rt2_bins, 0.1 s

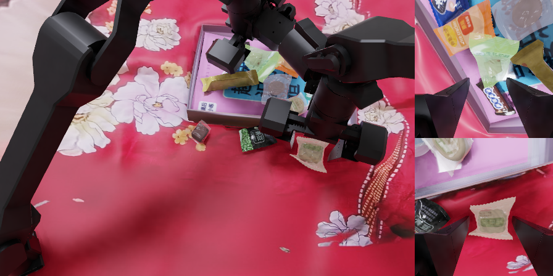R 242 -126 18, -2 -3 -100, -21 -98 3, 63. L 456 0 38, 25 -17 -95, -84 45 -31, 54. Camera -50 10 549, 48 7 -87, 15 -99 0

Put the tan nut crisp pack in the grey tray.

0 128 128 128 128 128 128 87 129 127 130 128 127 128 94
